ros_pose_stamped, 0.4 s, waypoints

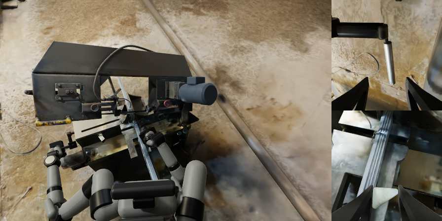R 439 48 622, 53 36 -77, 55 -84 -2, 31. L 385 585 547, 42 23 -88, -83 -29 -47, 47. Camera -110 -49 1725, 54 -3 -84, -4 -100 1
right_pose: {position: {x: 0.4388, y: 0.0480, z: 0.6220}, orientation: {x: -0.901, y: -0.267, z: -0.325, w: 0.106}}
right_gripper: {position: 0.0311}
left_pose: {position: {x: 0.3850, y: 0.5850, z: 0.5466}, orientation: {x: -0.795, y: 0.555, z: -0.109, w: 0.220}}
left_gripper: {position: 0.0474}

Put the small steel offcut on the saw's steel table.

right_pose: {position: {x: 0.4571, y: 0.1120, z: 0.6218}, orientation: {x: -0.896, y: -0.287, z: -0.323, w: 0.104}}
right_gripper: {position: 0.0245}
left_pose: {position: {x: 0.3834, y: 0.5849, z: 0.5448}, orientation: {x: -0.796, y: 0.555, z: -0.107, w: 0.217}}
left_gripper: {position: 0.0481}
